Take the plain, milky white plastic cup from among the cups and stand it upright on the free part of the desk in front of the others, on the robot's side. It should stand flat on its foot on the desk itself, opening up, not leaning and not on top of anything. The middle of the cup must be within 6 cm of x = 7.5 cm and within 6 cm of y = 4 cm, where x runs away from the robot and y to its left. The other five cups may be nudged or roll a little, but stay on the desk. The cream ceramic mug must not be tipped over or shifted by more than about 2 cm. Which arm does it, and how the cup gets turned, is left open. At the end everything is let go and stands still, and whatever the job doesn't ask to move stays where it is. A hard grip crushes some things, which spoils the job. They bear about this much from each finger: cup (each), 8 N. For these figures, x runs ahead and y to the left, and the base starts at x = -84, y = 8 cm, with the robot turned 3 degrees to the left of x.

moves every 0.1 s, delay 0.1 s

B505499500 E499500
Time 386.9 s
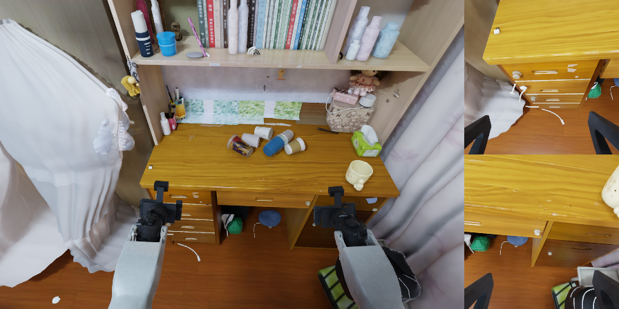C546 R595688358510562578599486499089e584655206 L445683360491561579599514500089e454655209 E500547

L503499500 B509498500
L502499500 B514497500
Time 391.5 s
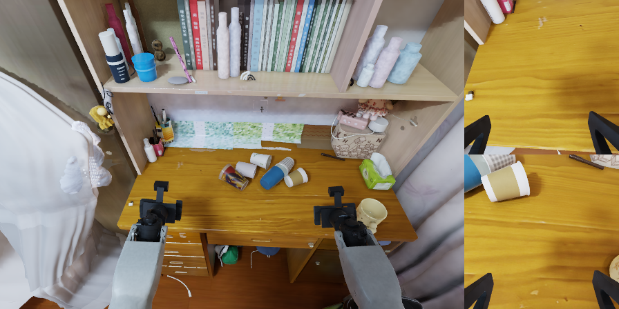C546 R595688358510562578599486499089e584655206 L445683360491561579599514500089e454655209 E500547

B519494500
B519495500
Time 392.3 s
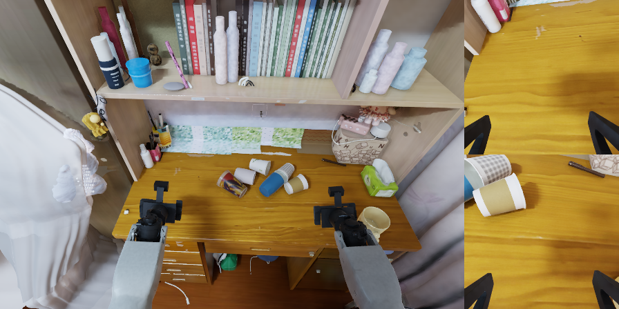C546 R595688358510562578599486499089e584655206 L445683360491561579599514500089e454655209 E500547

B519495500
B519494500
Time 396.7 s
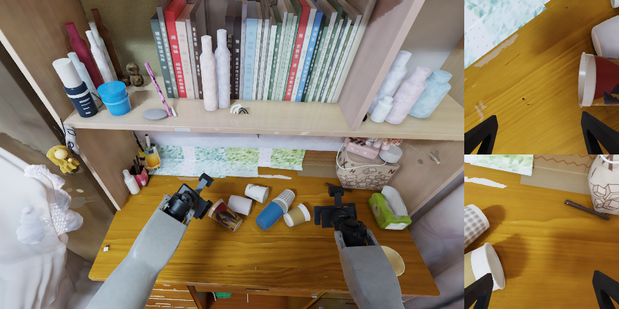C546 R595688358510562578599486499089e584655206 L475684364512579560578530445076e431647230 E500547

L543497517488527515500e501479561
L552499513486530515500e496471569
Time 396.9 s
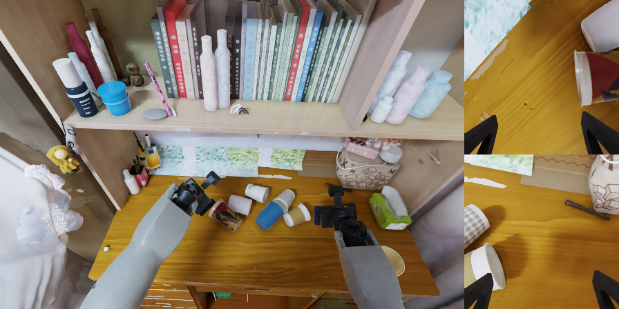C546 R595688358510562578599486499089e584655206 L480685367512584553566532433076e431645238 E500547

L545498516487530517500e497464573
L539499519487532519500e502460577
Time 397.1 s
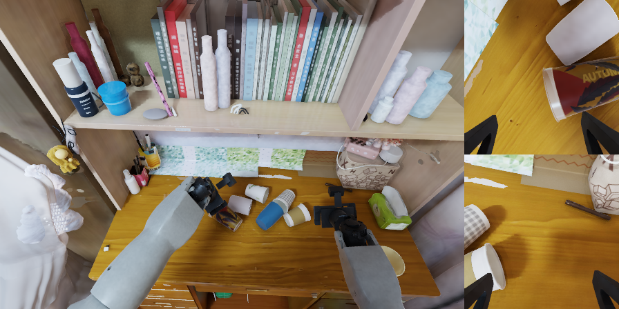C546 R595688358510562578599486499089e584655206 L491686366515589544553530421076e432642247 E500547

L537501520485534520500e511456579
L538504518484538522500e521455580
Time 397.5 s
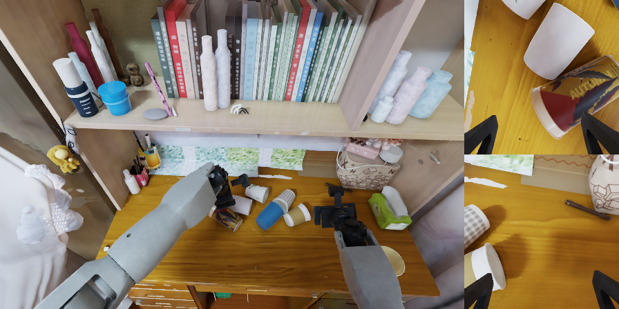C546 R594688358510562578599486499089e584655206 L499688369513594531529526408076e432635261 E500547

L535508516481543525500e552453572
L527508515482540524500e555457563
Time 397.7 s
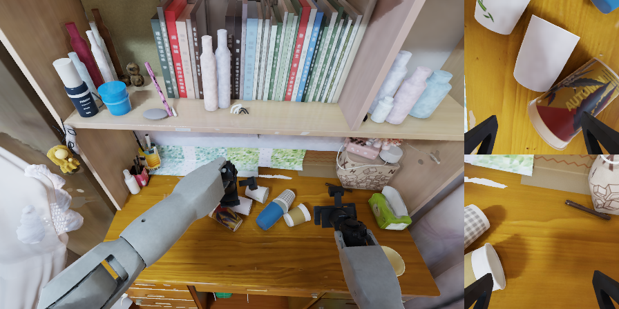C546 R594688358510562578599486499089e584655206 L505691370509598520507519402076e438629272 E500547

L521508515484537522500e556461553
L515511514489526516500e549473537
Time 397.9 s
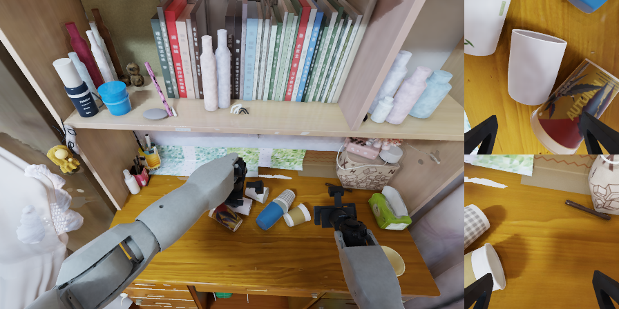C546 R594688358510562578599486499089e584655206 L509693371504599512491512401076e442625278 E500547

L513514513495514509500e539485520
L509507508499503502500
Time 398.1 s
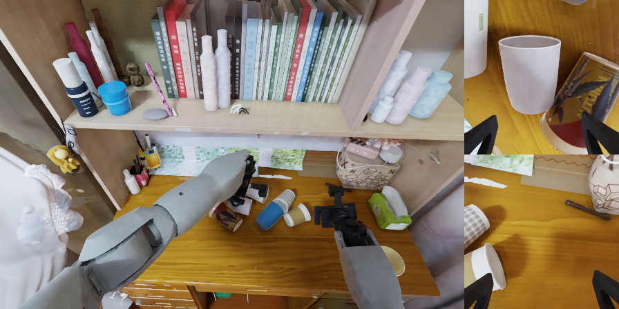C546 R594688358510562578599486499089e584655206 L512696373492600503469501405076e453620286 E500547

L504504500
L497503499
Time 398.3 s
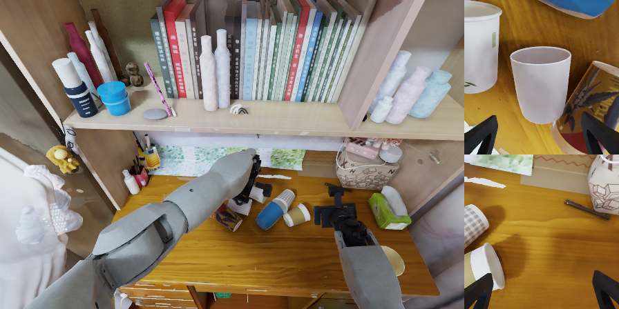C546 R594688358510562578599486499089e584655206 L515697375492600504467501405076e457619287 E500547

L496502499
L498501499
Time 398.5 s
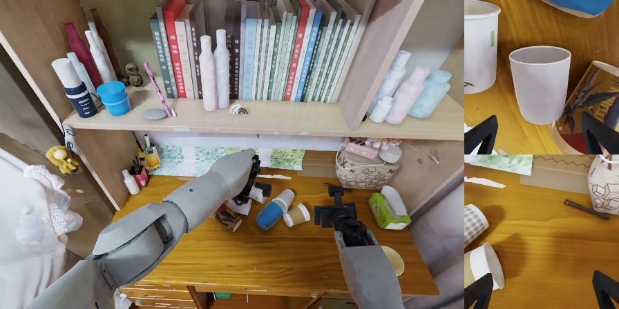C546 R594688358510562578599486499089e584655206 L515697375492600503468501405076e457619287 E500547

hold
hold
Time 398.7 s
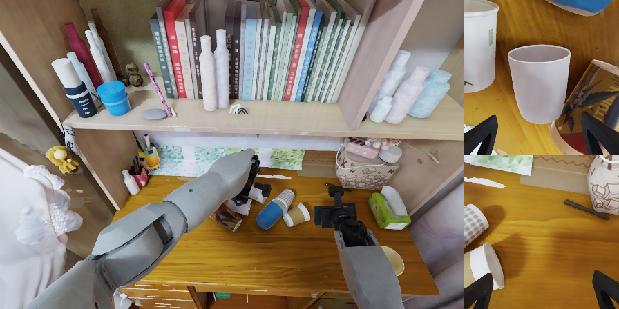C546 R594688358510562578599486499089e584655206 L514697374492600503468500405076e457619287 E500547

hold
L509506496
L518512492500499501500
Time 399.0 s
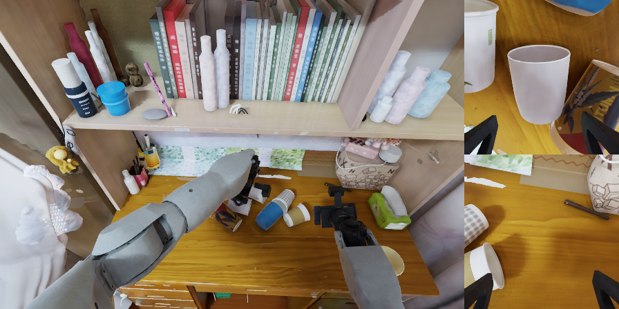C546 R594688358510562578599486499089e584655206 L514698374492600503468500405076e457619287 E500547

L515520493
L513523495
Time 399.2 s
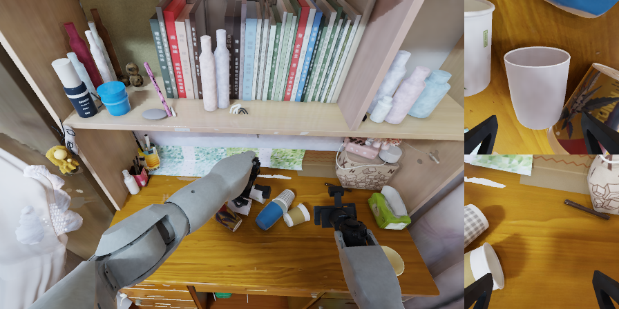C546 R594688358510562578599486499089e584655206 L515701373491600503470500405076e459620286 E500547

L506519498
L501515500
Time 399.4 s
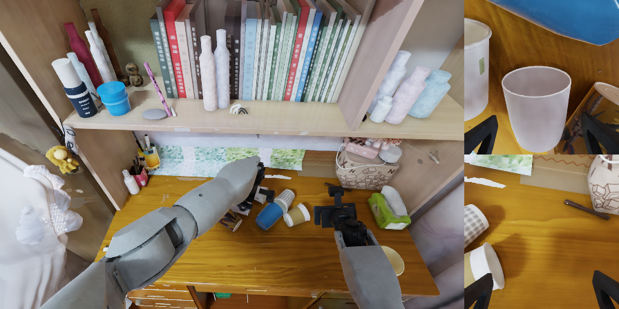C546 R594688358510562578599486499089e584655206 L519705372491600503469500405076e463621286 E500547

L498513501
L501511500
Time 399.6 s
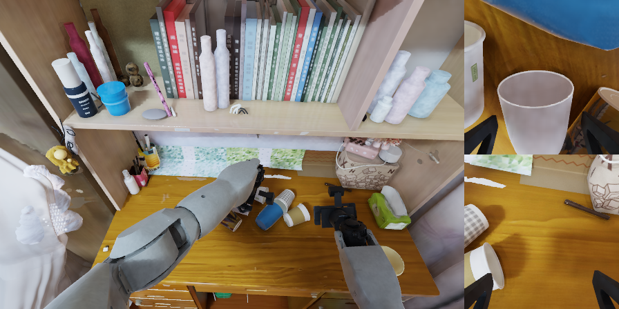C546 R594688358510562578599486499089e584655206 L518708373491600503469500405076e464621285 E500547

L502509499
L505506499
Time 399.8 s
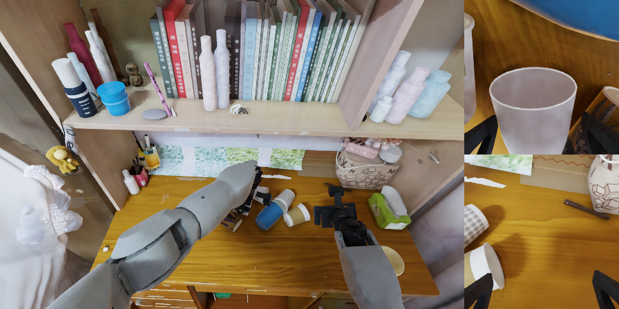C546 R594688358510562578599486499089e584655206 L516710373490599502470499405076e465621285 E500547

L504506500
L503507500
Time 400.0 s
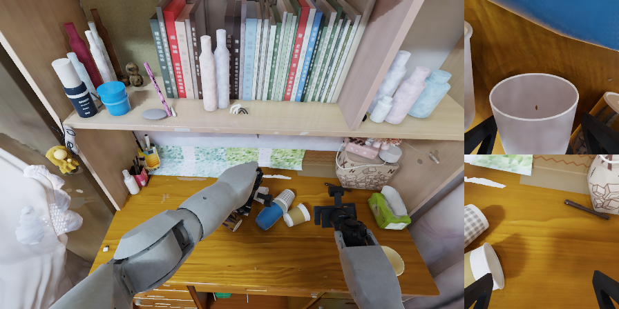C546 R594688358510562578599486499089e584655206 L517711372490600503469500405076e466622285 E500547

L502508500
L502505500
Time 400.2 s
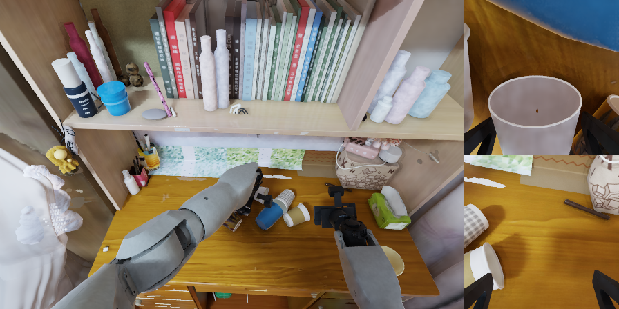C546 R594688358510562578599486499089e584655206 L517713373490599503469500405076e467622285 E500547

L503501500
L502499500
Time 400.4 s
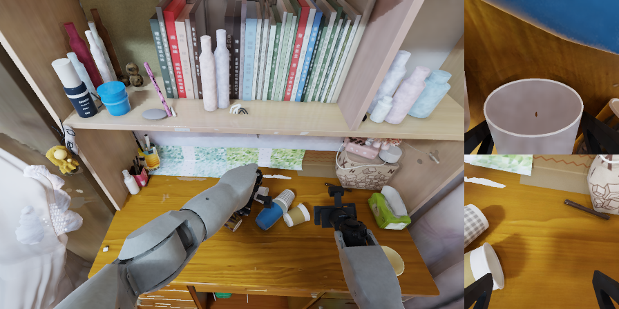C546 R594688358510562578599486499089e584655206 L517714372490599502469499405076e468622285 E500547

L502499500
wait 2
L501500500500500500492
L500500500500500500492
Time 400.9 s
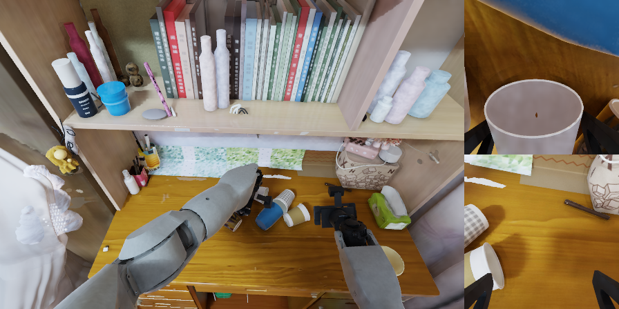C546 R594688358510562578599486499089e584655206 L517714372490600503469499405075e468622285 E500547

L501499500500500500495
hold
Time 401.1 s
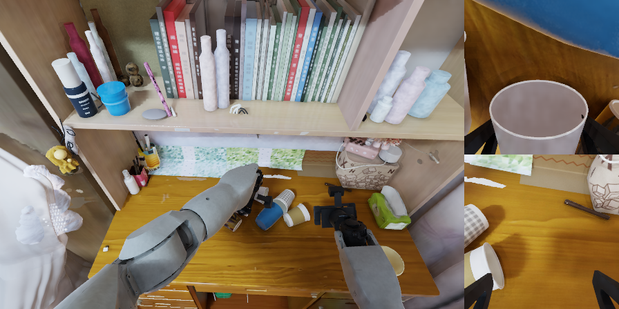C546 R594688358510562578599486499089e584655206 L517714372491600503469500405070e468622285 E500547

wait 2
L500499500
L500497500
L500488502
L500479503
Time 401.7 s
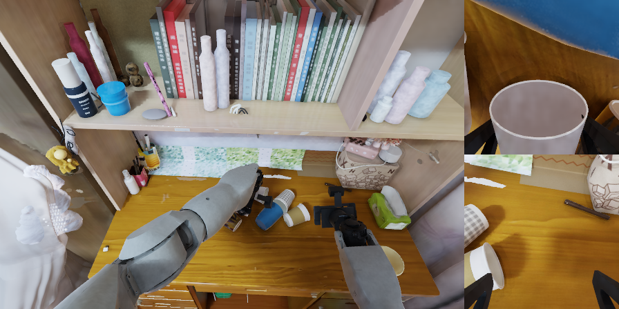C546 R594688358510562578599486499089e584655206 L518713372491600502469499405070e468622285 E500547

L500466504
L496457505
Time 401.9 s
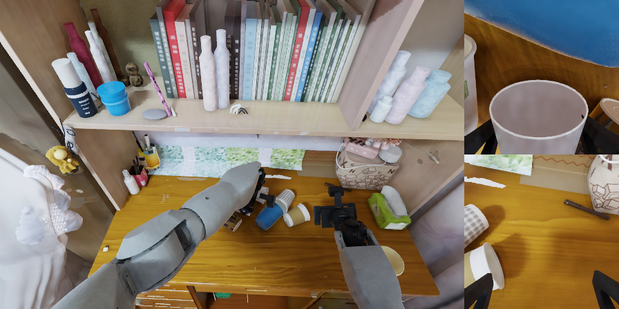C546 R594688358510562578599486499089e584655206 L520711371491600502468499405070e467622285 E500547

L495470505
L495488505
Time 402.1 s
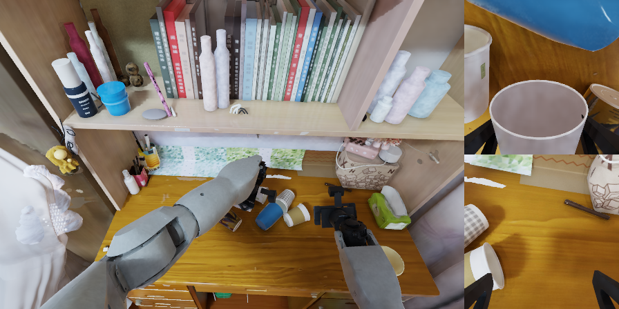C546 R594688358510562578599486499089e584655206 L520701372491600502468499405070e462620286 E500547

L495499502
L498502499
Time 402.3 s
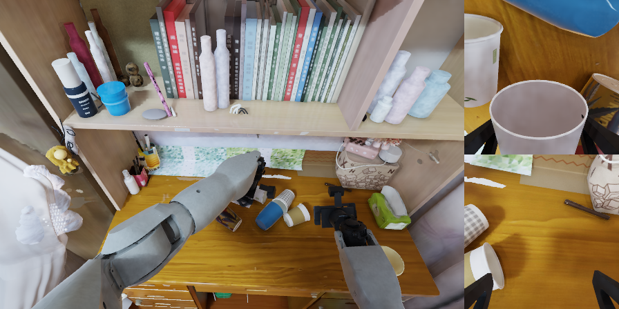C546 R594688358510562578599486499089e584655206 L519699373491600503469500405070e461619287 E500547

L498501500
L499501500
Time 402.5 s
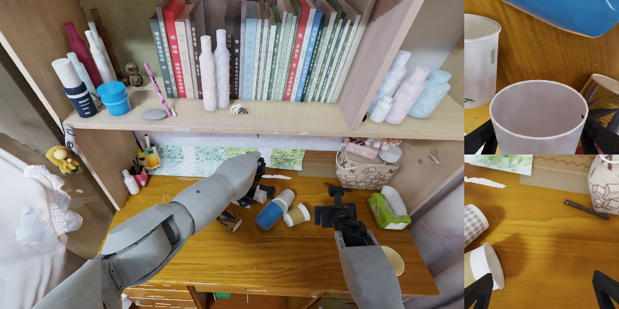C546 R594688358510562578599486499089e584655206 L518699373491600503469500405070e461619287 E500547

hold
hold
hold
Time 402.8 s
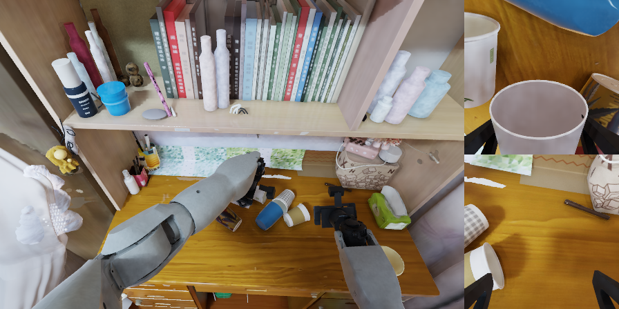C546 R594688358510562578599486499089e584655206 L518699373491600503469500405070e461619287 E500547

hold
L500494498502497495500
L501489497503494490500
L500483492504491482500
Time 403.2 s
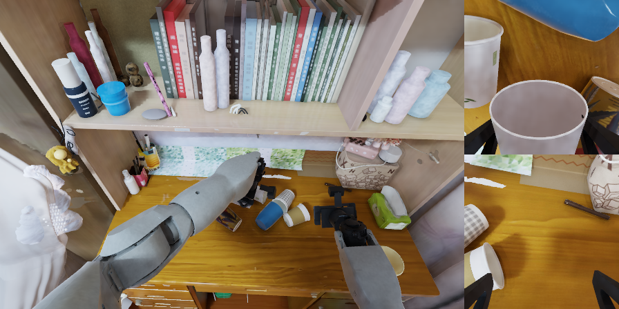C546 R594688358510562578599486499089e584655206 L519699373492600503470501405070e460620286 E500547

L494481490506487479500
L491483482506486477500
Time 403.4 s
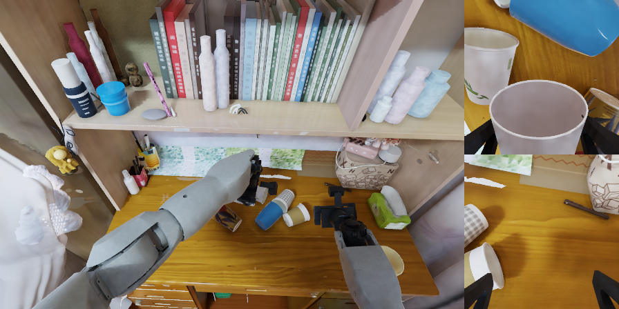C546 R594688358510562578599486499089e584655206 L522693372509599508479510403070e452624282 E500547

L493490477504488479500
L497497480502493486500
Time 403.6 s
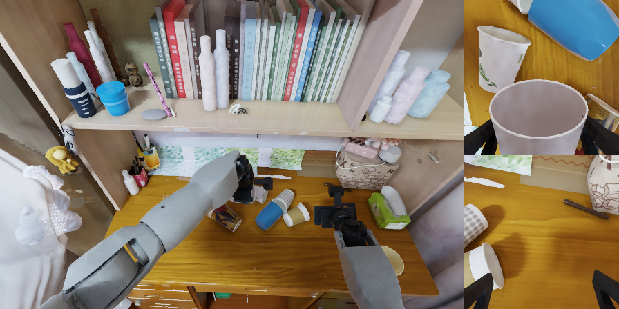C546 R594688358510562578599486499089e584655206 L520689370523596515491517402070e444628275 E500547

L500498480502493487500
L503494487503495489500
